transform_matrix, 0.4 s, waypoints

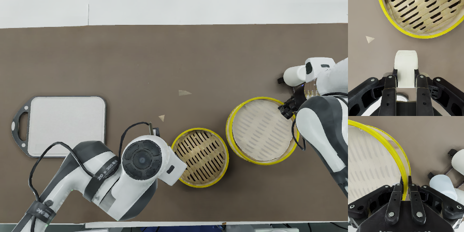R 553 -341 158, -10 9 -99, 70 -70 -13, 12. L 421 75 160, 0 1 -100, -100 -8 0, 26. Camera 457 11 896, 10 1 -99, -2 -100 -2
right matrix: 0.704 0.704 -0.098 0.553 0.710 -0.698 0.090 -0.341 -0.005 -0.133 -0.991 0.158; gripper: 0.012
left matrix: 0.084 -0.996 -0.003 0.421 -0.996 -0.084 0.006 0.075 -0.006 0.003 -1.000 0.160; gripper: 0.026

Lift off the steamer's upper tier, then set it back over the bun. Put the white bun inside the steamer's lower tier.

right matrix: 0.705 0.703 -0.096 0.553 0.709 -0.699 0.089 -0.341 -0.004 -0.131 -0.991 0.158; gripper: 0.000
left matrix: 0.085 -0.996 0.000 0.400 -0.996 -0.085 0.002 -0.017 -0.002 0.000 -1.000 0.136; gripper: 0.001
